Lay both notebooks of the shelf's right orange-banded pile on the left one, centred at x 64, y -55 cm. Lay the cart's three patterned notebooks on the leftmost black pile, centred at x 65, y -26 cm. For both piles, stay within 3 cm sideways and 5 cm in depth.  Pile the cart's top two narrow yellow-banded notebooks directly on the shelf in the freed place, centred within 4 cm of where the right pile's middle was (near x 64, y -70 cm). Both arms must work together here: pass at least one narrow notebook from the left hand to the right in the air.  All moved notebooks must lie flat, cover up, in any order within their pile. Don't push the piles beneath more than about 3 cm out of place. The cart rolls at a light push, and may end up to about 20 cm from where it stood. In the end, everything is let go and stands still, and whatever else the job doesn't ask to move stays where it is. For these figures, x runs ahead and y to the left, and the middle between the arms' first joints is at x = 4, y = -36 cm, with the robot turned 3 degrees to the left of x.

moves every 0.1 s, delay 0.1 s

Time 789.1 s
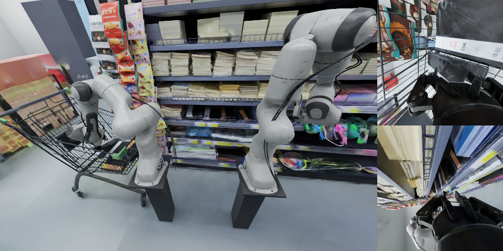C536 R627634449436535569523594474035e608510378 L303706475512586549492551414086e372562429

L512471511506501497500
L512472511506501497500
L512473508505501497500
L510474504504501498500
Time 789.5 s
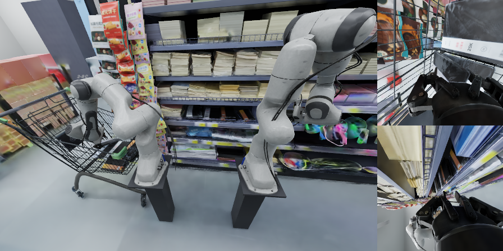C536 R627634449436535569523594474035e608510378 L305701480514583554492555417086e373560428

L508474499503500498500
L507475496503500498500
L507477494503500498500
L507478493
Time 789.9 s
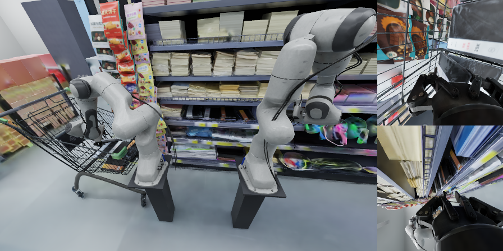C536 R627634449436535569523594474035e608510378 L305698483514582556492557419086e374558428

L507479492
L507479492501500499500
L507479492502500498500
L507482490
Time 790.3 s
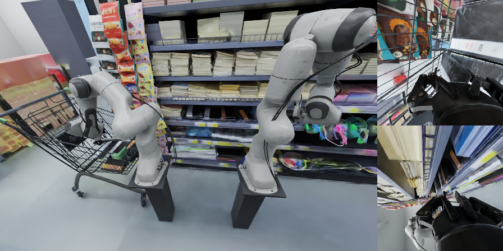C536 R627634449436535569523594474035e608510378 L305695485514580558492559420086e374557427

L507485488
L507487487
L506488486
L506489487
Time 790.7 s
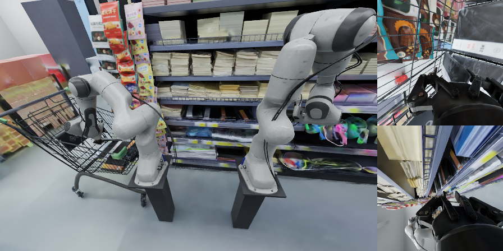C536 R627634449436535569523594474035e608510378 L305693484515579559493560420086e374555427

L504492490
L503496493
L502500496
L501502498
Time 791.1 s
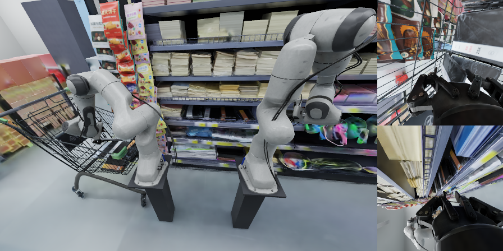C536 R627634449436535569523594474035e608510378 L307691482515579559494561421086e375552425

L500503500
L499503501
L499503501
L499503501
L499503501
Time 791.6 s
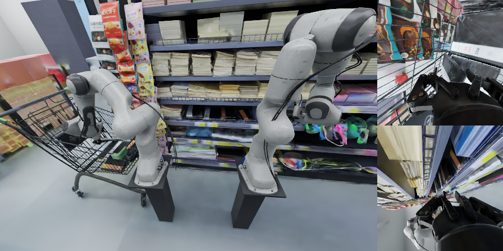C536 R627634449436535569523594474035e608510378 L307691481516579559493560421086e375552425

L499503501
L498503501
L498502501
L498502501
L498503503
L498503505500501500500
L497502507500503500500
L496501508500504500500
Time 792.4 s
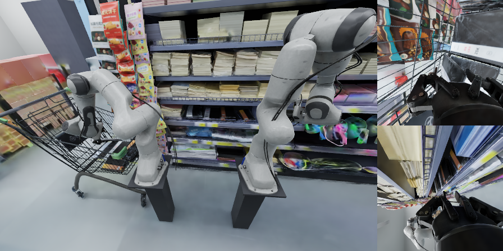C536 R627634449436535569523594474035e608510378 L307691482517580558491560420086e375553426

L495501508500504500500
L494501508500503500500
L493501508500503500494
L493501508501503499494
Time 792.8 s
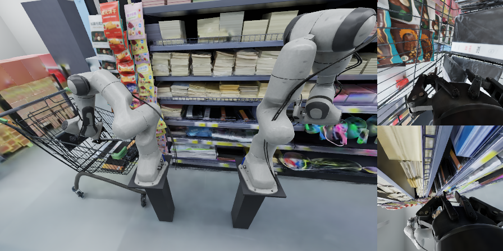C536 R627634449436535569523594474035e608510378 L307691483519580557487560421084e375554426

L492500508501503499494
L492500507501503499500
L492500507500502499495
L492500507500502499500
